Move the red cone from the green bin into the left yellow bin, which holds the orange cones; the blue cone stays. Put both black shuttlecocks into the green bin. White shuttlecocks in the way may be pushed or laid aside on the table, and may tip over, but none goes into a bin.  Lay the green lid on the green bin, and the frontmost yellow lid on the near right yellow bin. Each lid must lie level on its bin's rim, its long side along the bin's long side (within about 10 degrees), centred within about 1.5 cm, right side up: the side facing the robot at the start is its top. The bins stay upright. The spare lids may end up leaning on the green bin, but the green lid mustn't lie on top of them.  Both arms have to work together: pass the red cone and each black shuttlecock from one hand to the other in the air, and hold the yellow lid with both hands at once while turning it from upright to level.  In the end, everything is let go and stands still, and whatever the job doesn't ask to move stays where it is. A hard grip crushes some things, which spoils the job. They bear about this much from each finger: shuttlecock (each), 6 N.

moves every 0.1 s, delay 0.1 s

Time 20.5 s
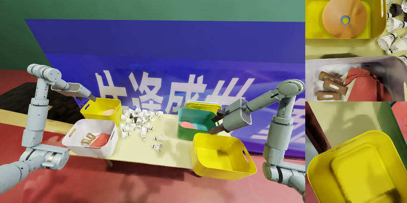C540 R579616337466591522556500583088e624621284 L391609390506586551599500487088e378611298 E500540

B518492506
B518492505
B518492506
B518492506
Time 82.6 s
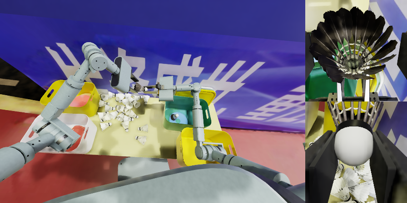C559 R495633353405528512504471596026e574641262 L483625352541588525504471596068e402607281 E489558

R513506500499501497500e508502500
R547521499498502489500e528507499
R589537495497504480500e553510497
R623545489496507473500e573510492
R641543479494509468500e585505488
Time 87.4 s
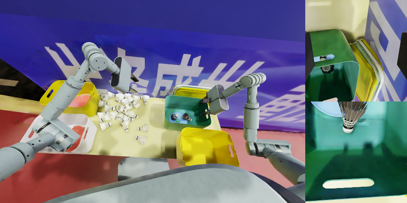C559 R595652331487599511511490599088e635633265 L483625352541588525504471596068e402607282 E489558

R500496501
hold
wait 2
R501500501499500501500e501499501
R505503505498499502500e503498501
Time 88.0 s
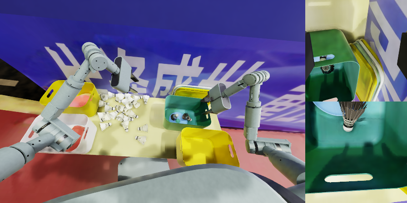C559 R595651332487598511511490599088e636632266 L483625352541588525504471596068e402607282 E489558

R510506509497498504500e506496501
R514507513496497507500e510495500
R519508516495498510500e513493501
R524509519495498512500e515491500
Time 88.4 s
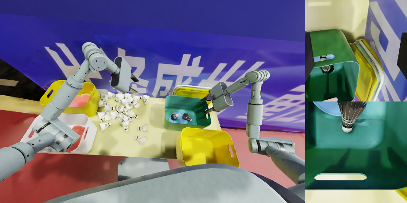C559 R601654337476597505508497600088e639630267 L483625352541588525504471596068e402607282 E489558

R528508521497499514500e516490500
R531507523499500515500e517489500
R534505524500501516500e518488500
R537502524502503517500e518487500
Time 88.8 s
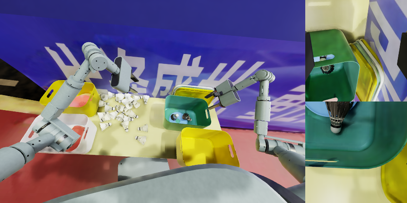C559 R613657346455589503507500600088e646626267 L483625352541588525504471596068e402607282 E489558

R539500524504505517500e518487499
R540498524505506517500e517487500
R541497522506507515500e516487500
R539496519507507513500e514488499
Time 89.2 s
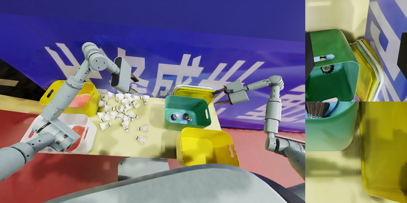C559 R630656357435575514515494599088e653621266 L483625352541588525504471596068e402607282 E489558

R536495516507507511500e512490499
R531496513506507509500e510492499
R523497510505505506500e507494499
R513498505503503503500e504496499
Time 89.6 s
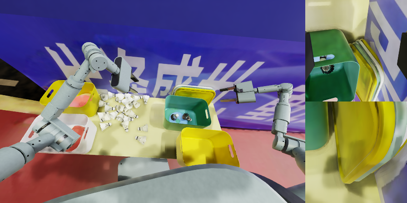C559 R643654362428564527525488596088e657617266 L483625352541588525504471596068e402607282 E489558

R505500501e502499499
hold
hold
hold
